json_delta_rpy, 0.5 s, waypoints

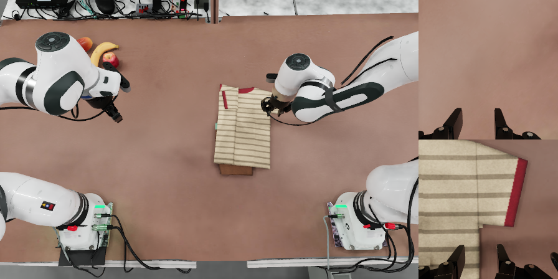R 401 -243 53, 1 -2 -100, -6 -100 1, 41. L 295 361 259, 0 0 -100, -73 -68 0, 39. Camera -94 19 1036, 36 2 -93, 0 -100 -2

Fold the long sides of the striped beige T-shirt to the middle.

{"right": {"position": {"x": -1.6, "y": 9.9, "z": -36.0}, "rotation": {"roll": 1.1, "pitch": 1.2, "yaw": -0.8}}, "left": {"position": {"x": -0.8, "y": 0.9, "z": 0.6}, "rotation": {"roll": -0.3, "pitch": 0.1, "yaw": 0.4}}}
